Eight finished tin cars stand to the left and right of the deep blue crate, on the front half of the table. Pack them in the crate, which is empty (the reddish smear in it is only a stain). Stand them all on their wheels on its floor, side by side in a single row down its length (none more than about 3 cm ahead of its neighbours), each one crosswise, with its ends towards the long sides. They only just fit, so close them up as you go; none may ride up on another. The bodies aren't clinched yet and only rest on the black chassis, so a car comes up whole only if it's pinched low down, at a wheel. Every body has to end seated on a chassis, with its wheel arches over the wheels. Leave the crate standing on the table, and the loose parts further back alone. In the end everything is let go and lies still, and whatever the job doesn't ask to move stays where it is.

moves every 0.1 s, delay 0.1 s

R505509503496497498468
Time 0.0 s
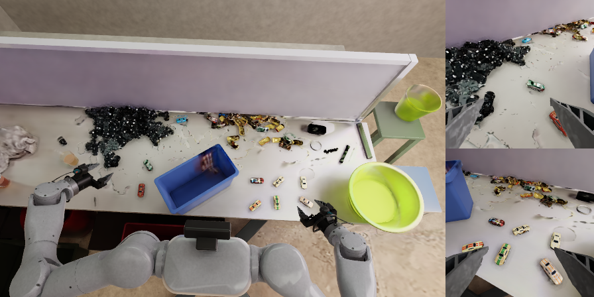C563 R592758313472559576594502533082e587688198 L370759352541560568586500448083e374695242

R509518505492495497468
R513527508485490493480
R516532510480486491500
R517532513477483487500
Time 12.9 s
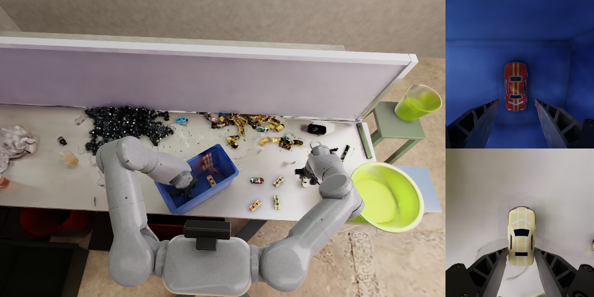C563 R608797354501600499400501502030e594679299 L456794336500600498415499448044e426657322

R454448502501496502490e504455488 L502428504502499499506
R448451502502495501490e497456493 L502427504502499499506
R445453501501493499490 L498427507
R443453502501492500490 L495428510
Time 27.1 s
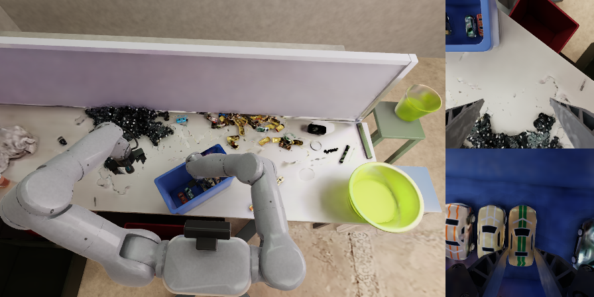C563 R479802350500600500420500441030e530687323 L407743348500600500415500448082e399632285

R517500510
R516499510
R515499509
R506500505500504500490
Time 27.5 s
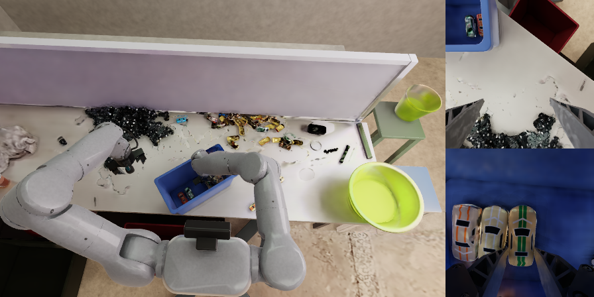C563 R484803353500600500420500441030e533686323 L407743348500600500415500448082e399632285

R498500502500508500490
R495501500500506500490
R496501499500503500490
R498501499500501500514
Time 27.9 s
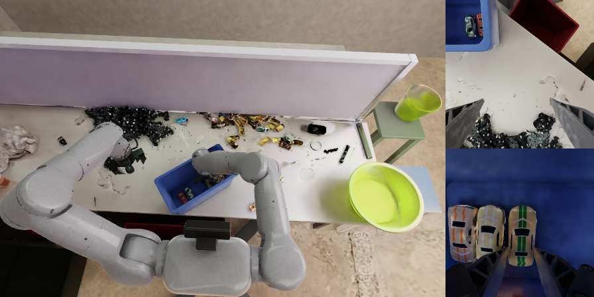C563 R484803354500600500415500447030e533687323 L407743348500600500415500448082e399632285

R499501499500500500509
R499500500500500500507
Re496497500
R499487500
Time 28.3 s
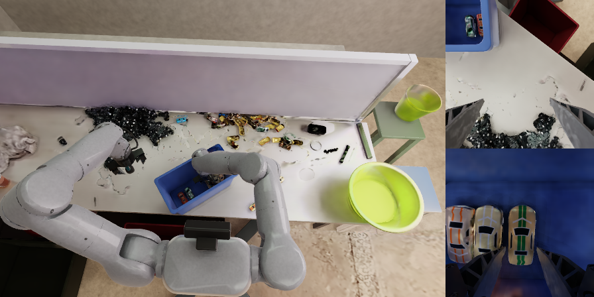C563 R483803353500600499415499448039e533685323 L407743348500600500415500448082e399632285

R501474501
R500453501
R501437501
R501427504501499500512
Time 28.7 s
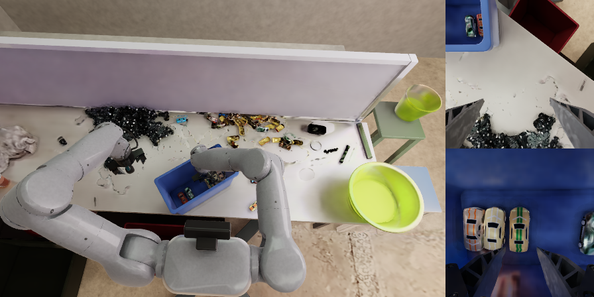C563 R483787352500600499415500448039e536674323 L407743348500600500415500448082e399632285

R502426505501497500512
R510428504501492501508
R518430504502488501500
R538443503501485500500
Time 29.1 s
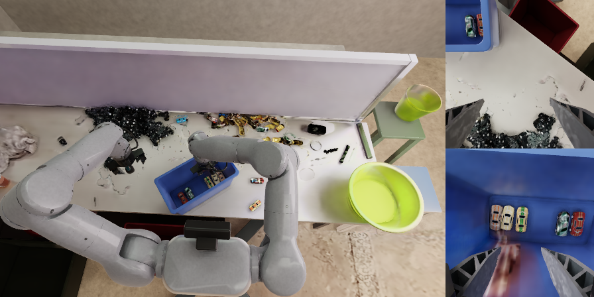C563 R487759353500600499421500438050e544656318 L407743348500600500415500448082e399632285

R553455502501483500500
R565475500500483501500e542465472
R572486501500482500500e543475471
R575501499499480500500
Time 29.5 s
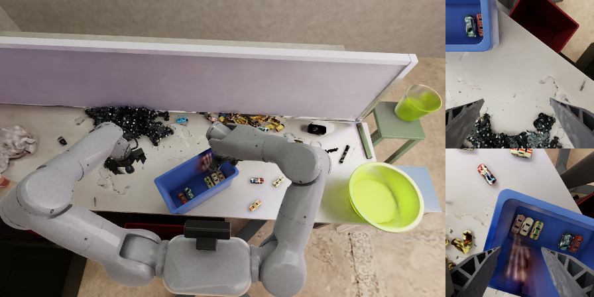C563 R509748354501600501442501419050e560646310 L407743348500600500415500448082e399632285

R575511498499479501500e547500477
R567534496498478501500e530504486
R560550494498478499500
R538562493498481499500
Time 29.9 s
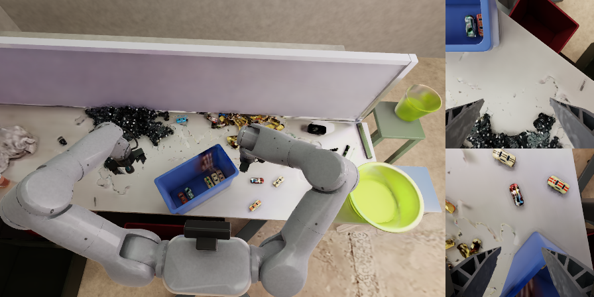C563 R531756355500600502467502406050e572647306 L407743348500600500415500448082e399632285

R521569493497483500500
R515571493497485500500
R514571494498487499500
R511556494498491499500
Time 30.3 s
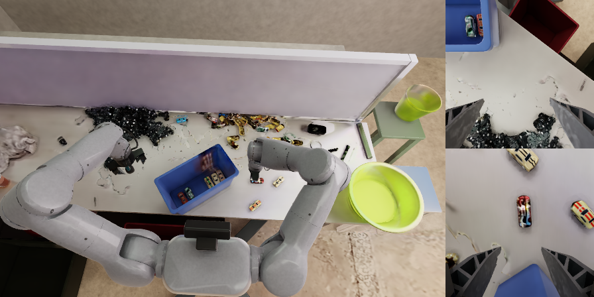C563 R541785355499600502494502400050e572659312 L407743348500600500415500448082e399632285

R508541493498494499500
R505520497
R503508497
Re495498502
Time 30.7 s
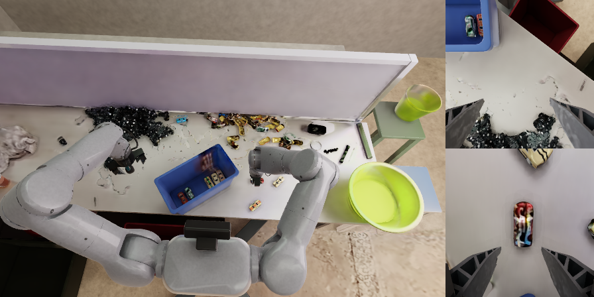C563 R543795354500600500500500400050e570667316 L407743348500600500415500448082e399632285

Re495498502
hold
hold
hold
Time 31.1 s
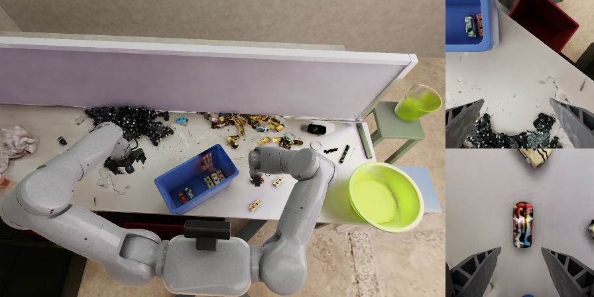C563 R543795354500600500500500400050e569668316 L407743348500600500415500448082e399632285

R502506499
R503514498499501500500
R502518497
R501518497
R500516497
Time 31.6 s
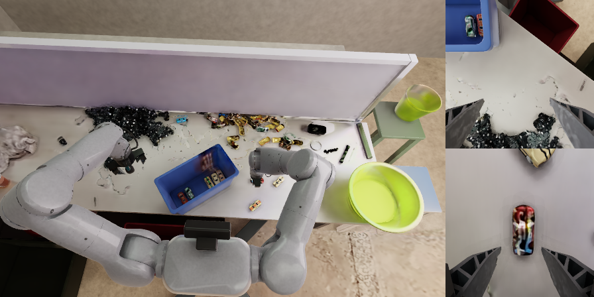C563 R544800354500600500499500400050e568670317 L407743348500600500415500448082e399632285

R499514498
R499509498500500500460
R499505499500500500460
R499502498500500500463
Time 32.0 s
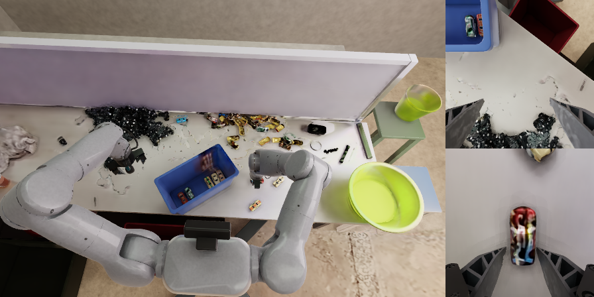C563 R544804354500600500499500400034e567674318 L407743348500600500415500448082e399632285

R499502498499500500472
R499490498499500500472
R499477498500500501472
R500455500501502501490
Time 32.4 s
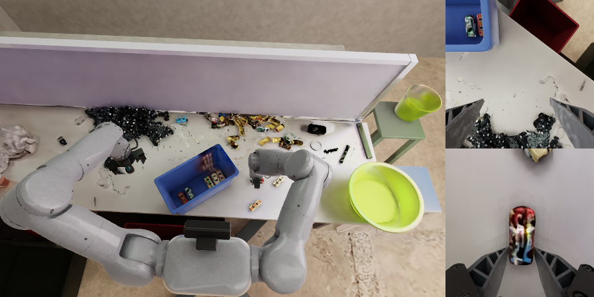C563 R544800353500600499499499400030e568669316 L407743348500600500415500448082e399632285

R501439501500504500490
R500430503501507500490
R500428504501510500490
R496428503501513501490e504453472
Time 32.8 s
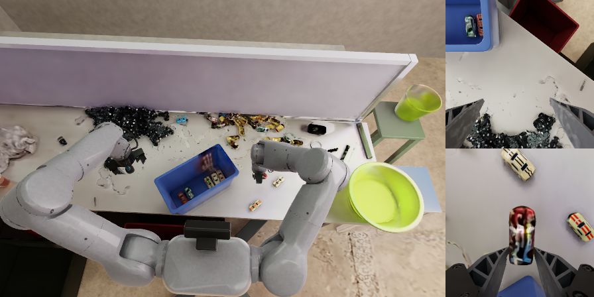C563 R544775352501600498489498401030e572653309 L407743348500600500415500448082e399632285

R492428504502514501490
R476438500502515499490
R458447498502516500490
R442469494501515500490
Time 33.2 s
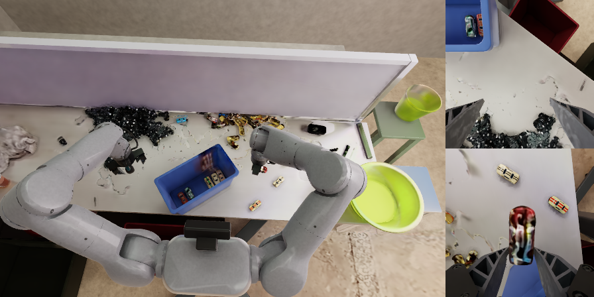C563 R538753352500600499468499405030e571641302 L407743348500600500415500448082e399632285

R435486493501516500490e460488511
R431499489499516500490e445489515
R434500492500515497490
R432501493500515498490
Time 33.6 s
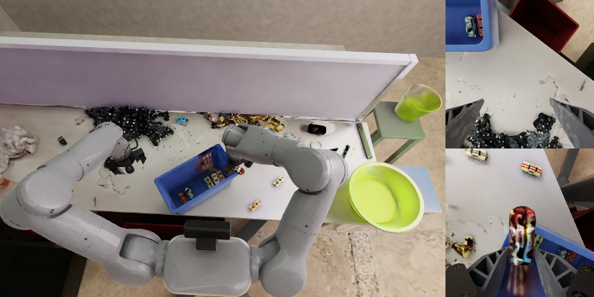C563 R508746349498600499441499419030e552636304 L407743348500600500415500448082e399632285

R431503491500515498490
R433510492501514498490e424500496
R435516493501513498490e428509496
R448535495501512497490
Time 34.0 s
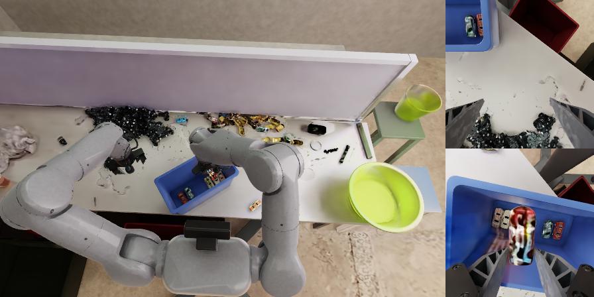C563 R483748346498600499425497434030e530636306 L407743348500600500415500448082e399632285

R457551495501511498490
R476566494500509498490e480551526
R488571495500507499490e498558532
R494573491497504501490
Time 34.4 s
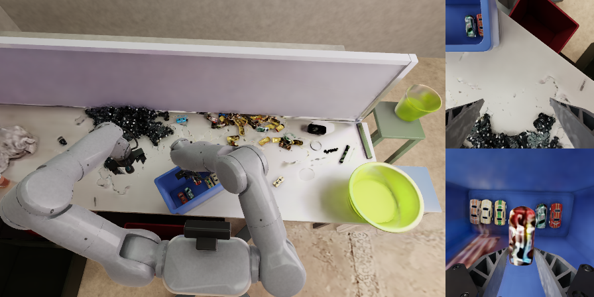C563 R468771346500600502415501447030e514653311 L407743348500600500415500448082e399632285

R499571493497501500490
R500556494e506553516
R500541494e513545513
R497522495498502502490
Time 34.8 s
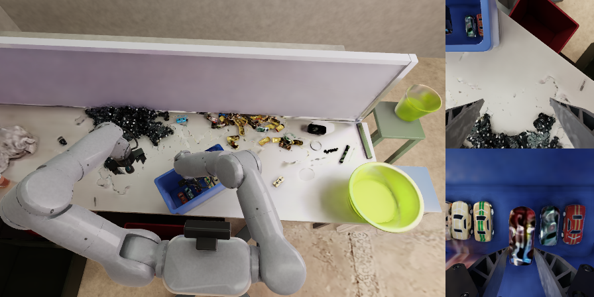C563 R468793345500600501415501447030e514670318 L407743348500600500415500448082e399632285

R499509497
R499501499
hold
hold
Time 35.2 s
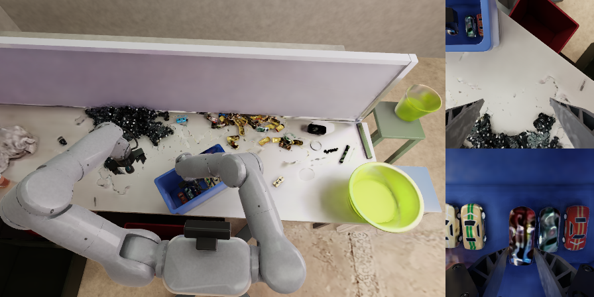C563 R468795344500600500415500448030e516676319 L407743348500600500415500448082e399632285

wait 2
R501510500500503500490
R501519502500506500490
R497521499500505499490
R493517496500504499490e505528502
R488510492e507524502
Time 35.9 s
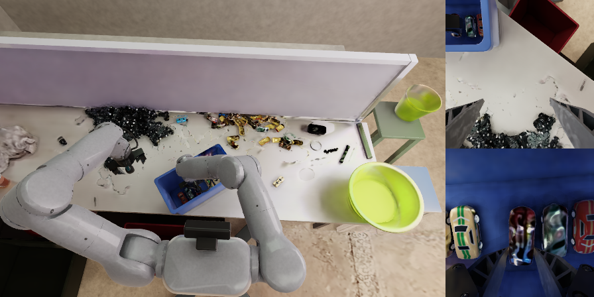C563 R467801345502600501412502453030e516681319 L407743348500600500415500448082e399632285

R484505489498502502490
R484501490
R484500491
R484500490e500514499
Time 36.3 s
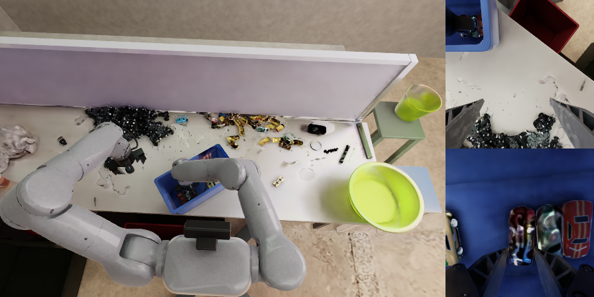C563 R463802342500600500411500455030e516687319 L407743348500600500415500448082e399632285

R485500491e502517499
R493502494499497501490
R502502501499492500490
R505501502500494500490
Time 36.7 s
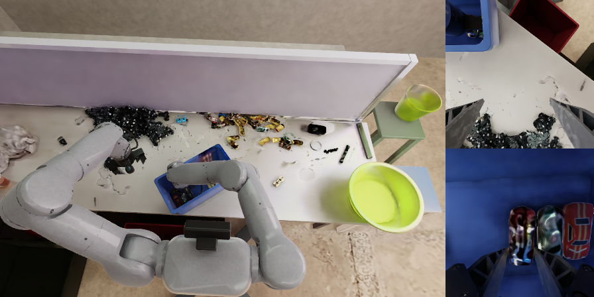C563 R459803339500600499414500449030e516691319 L407743348500600500415500448082e399632285

R504500503500497500490e510508502
R502500502500499500514e510511502
R500502499499501501509
R500502499500500500507
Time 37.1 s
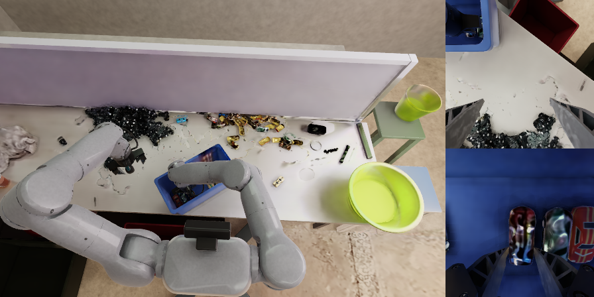C563 R460803340500600500415500447034e519692320 L407743348500600500415500448082e399632285

hold
R500489500
R500477500
R500455502e516476507
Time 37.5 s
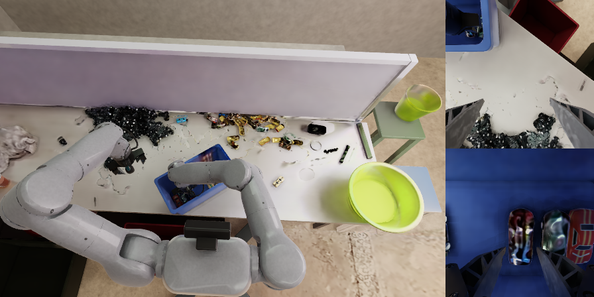C563 R460800339500600499415500447038e520691320 L407743348500600500415500448082e399632285

R500441503e520468507
R499432503500501501512
R500430504501501501512
R507430506502505501508
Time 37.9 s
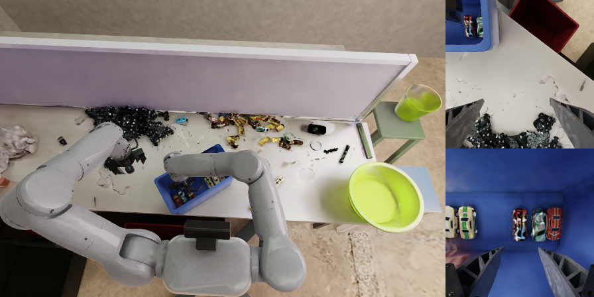C563 R460774339500600499414499449049e527676322 L407743348500600500415500448082e399632285

R514432506501509500500
R531442510502512500500
R544450512502513500500
R559468512501515500500
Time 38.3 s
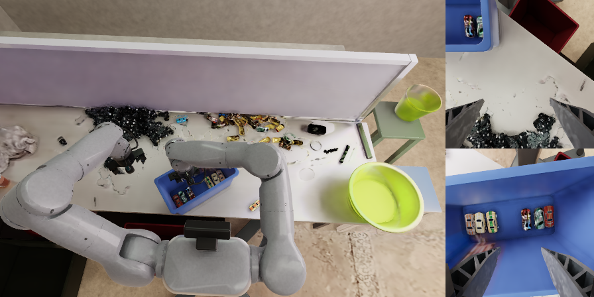C563 R471751340500600499407500462050e540661320 L407743348500600500415500448082e399632285

R565482513502517500500
R571494511500519500500
R570497510500519500500
R570499510500520500500
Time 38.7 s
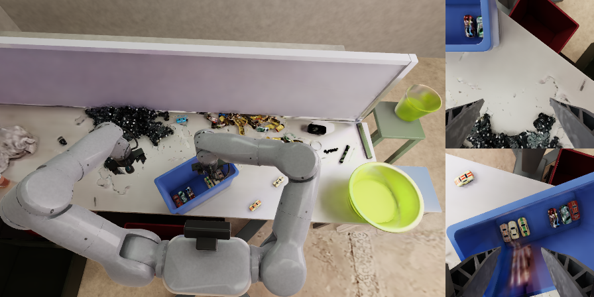C563 R493747344500600500401500483050e559656316 L407743348500600500415500448082e399632285

R570499510500521500500
R571499510500522500500
R570499509501522500500
R568506509501521500500
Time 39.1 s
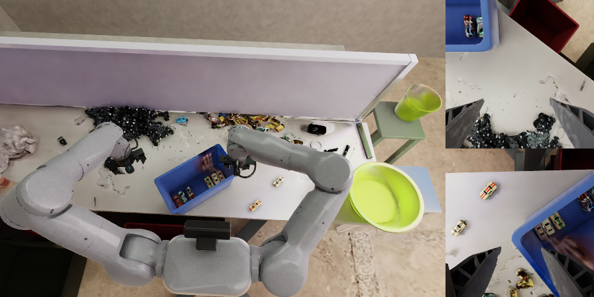C563 R524747348500600500401500516050e580657305 L407743348500600500415500448082e399632285

R567513509500521501500
R563526507500521501500
R559535507500521500500
R551547504499519500500
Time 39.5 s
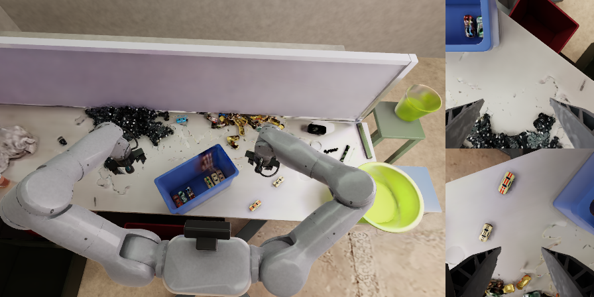C563 R546754352500600501408500540050e592661297 L407743348500600500415500448082e399632285

R546552504499519500500
R544556501498517500500
R543557502499516500500
R542556501499514499500
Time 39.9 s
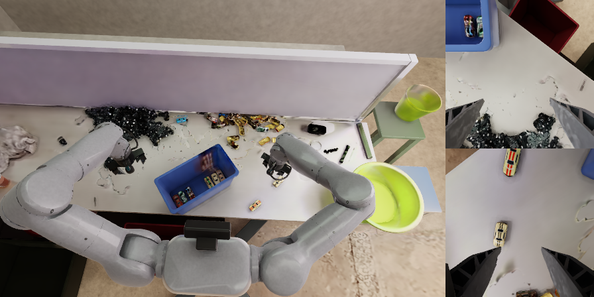C563 R566777355499600501423498563050e595671296 L407743348500600500415500448082e399632285

R542555500498512499500
R532543500498508499500
R523532499499505499500
R510516500
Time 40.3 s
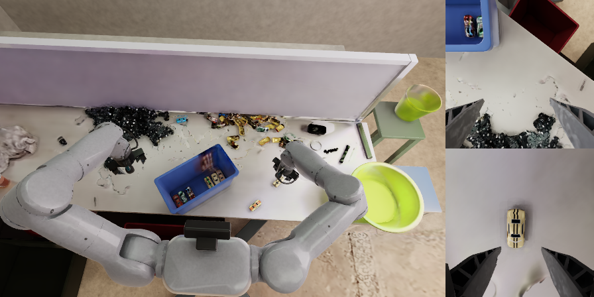C563 R578793356500600500431499572050e595679298 L407743348500600500415500448082e399632285

R504506498
hold
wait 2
R501508499
R501515498
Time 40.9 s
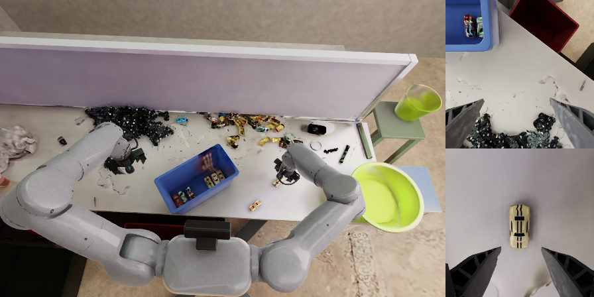C563 R580796356500600501432499573050e594681299 L407743348500600500415500448082e399632285

R502518497
R502517497
R501515498
R500514499
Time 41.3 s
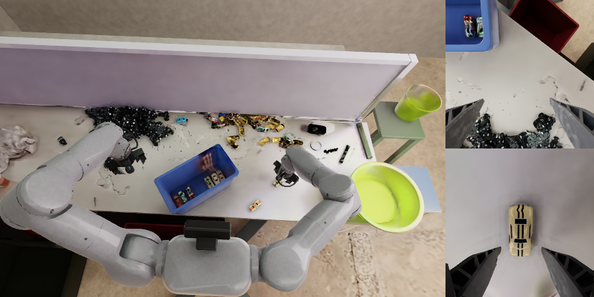C563 R580802355500600501432499573050e593684300 L407743348500600500415500448082e399632285

R500509499499500500460
R500504499499500500460
R500501500500500500464
R500500500500500500471
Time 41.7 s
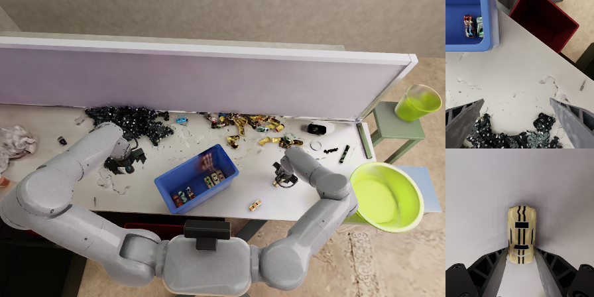C563 R580805355500600500432500573030e592686301 L407743348500600500415500448082e399632285

R500489500500500500471
R500478500500500500471
R488460501501499500490
R476449501501497500490
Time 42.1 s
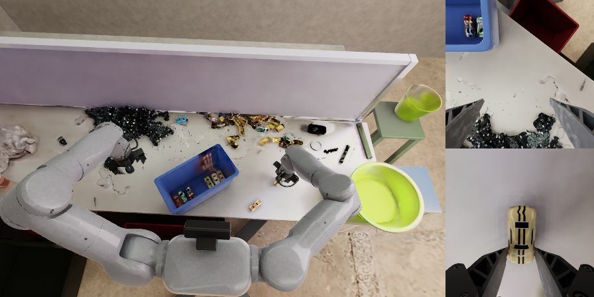C563 R579797354501600499431502573030e593681299 L407743348500600500415500448082e399632285

R462446502501491501490
R455448502502487501490
R451449500501484501490
R451449500501483501490
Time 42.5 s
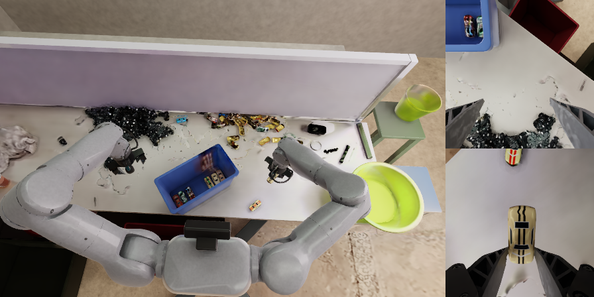C563 R565779353500600499422501563030e595673297 L407743348500600500415500448082e399632285

R451450501501480501490
R451450500501479500490
R448454500502478500490
R445458499502477500490
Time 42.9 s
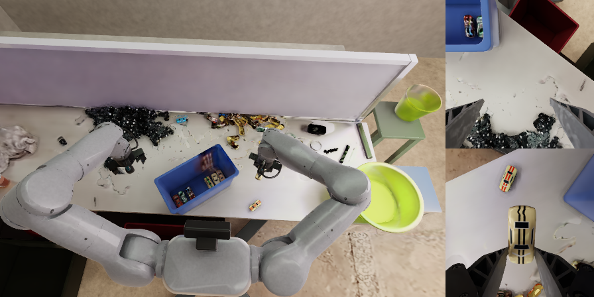C563 R543758352500600499407500536030e589663301 L407743348500600500415500448082e399632285

R441467497501476500490
R437474498501475500490
R434485496500475500490
R432492496500476499490
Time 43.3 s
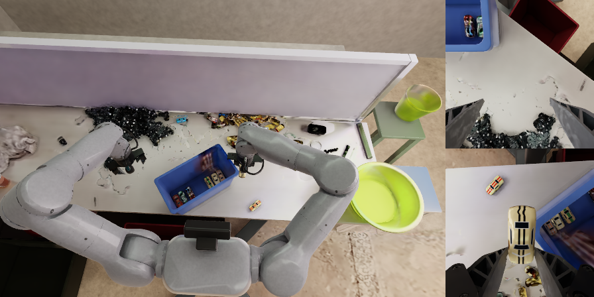C563 R522748351500600500400500507030e578657307 L407743348500600500415500448082e399632285

R431498495500477499490
R430501495500477500490
R433511495500479500490
R435521494500480500490
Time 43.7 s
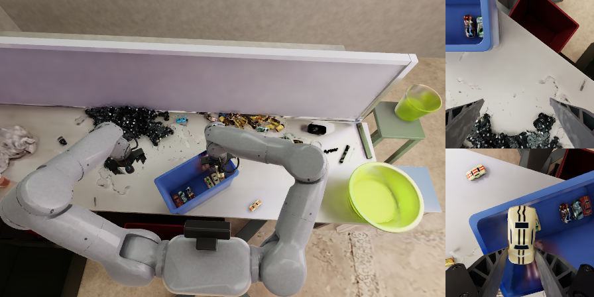C563 R495747350500600500403500475030e559657316 L407743348500600500415500448082e399632285

R448539494500482500490
R459552494499483500490
R477563493498487499490
R488568494498491499490
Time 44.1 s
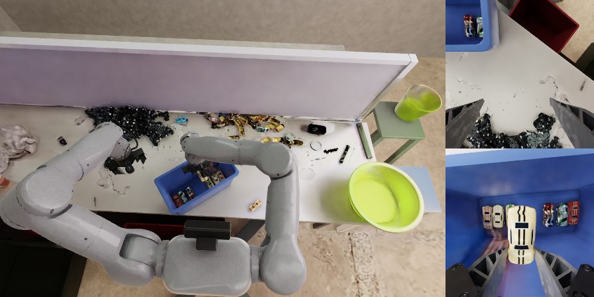C563 R475766350500600501413500450030e542670322 L407743348500600500415500448082e399632285

R497568494498496500490
R500566494
R501551496
R500537496
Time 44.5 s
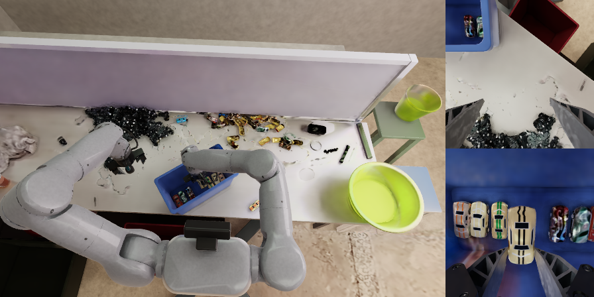C563 R475788349500600500415500447030e537684324 L407743348500600500415500448082e399632285

R499518498
R500507498
hold
hold
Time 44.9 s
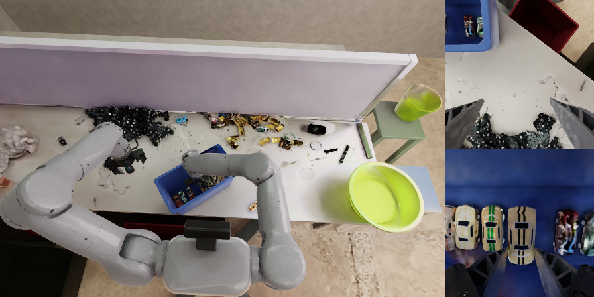C563 R475795348500600499415500447030e535691323 L407743348500600500415500448082e399632285

R500509500501497500490
R500518498501493500490
R505520498500494499490
R508517500499496499490
R512509504
